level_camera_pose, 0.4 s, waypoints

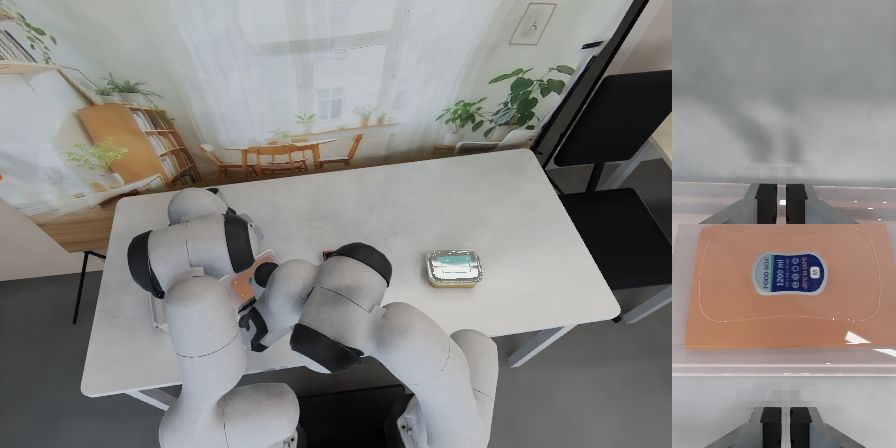R -222 1154 482, -14 98 17, 80 1 60, 5. L -338 1152 626, 14 97 -21, 79 2 61, 5. Camera 1182, -2 83 55, 100 2 0
R445789371486598517580501560005 L416788407514597479579502561005

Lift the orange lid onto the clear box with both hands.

R444792372486597519579500561006 L416792408515597480579500561006
